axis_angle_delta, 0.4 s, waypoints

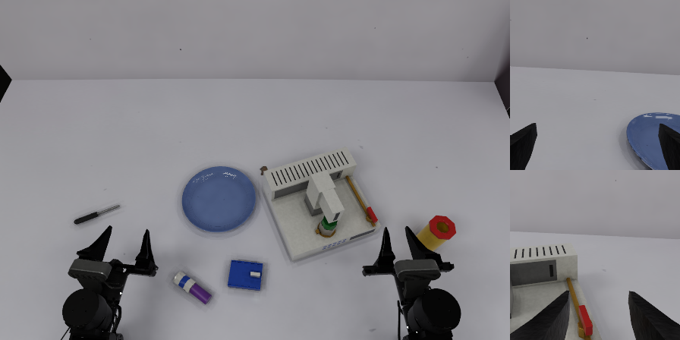R 244 -293 156, 100 6 -5, 6 -100 2, 42. L 240 282 133, 99 -11 0, -11 -99 9, 88. Camera -45 -5 877, 52 2 -85, 2 -100 -1

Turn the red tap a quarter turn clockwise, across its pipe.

right position: 2.6 0.3 0.6; rotation: -0.20 0.98 0.07 32.3; gripper: 2.6
